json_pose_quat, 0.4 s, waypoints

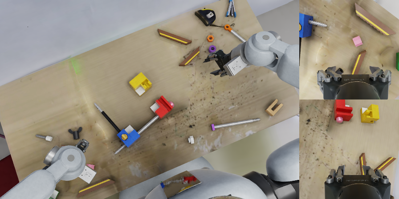R 391 -317 138, 27 28 -92, 92 20 33, 49. L 297 272 91, 17 7 -98, -52 85 -3, 92. Camera 145 41 1239, 20 -9 -98, -42 -91 0
{"right": {"position": [0.391, -0.317, 0.138], "rotation": [0.024, 0.600, 0.775, 0.197], "gripper": 0.049}, "left": {"position": [0.297, 0.272, 0.091], "rotation": [0.091, -0.270, 0.959, 0.011], "gripper": 0.092}}

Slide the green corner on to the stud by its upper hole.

{"right": {"position": [0.390, -0.317, 0.138], "gripper": 0.050}, "left": {"position": [0.230, 0.422, 0.091], "rotation": [0.017, -0.325, 0.946, 0.000]}}
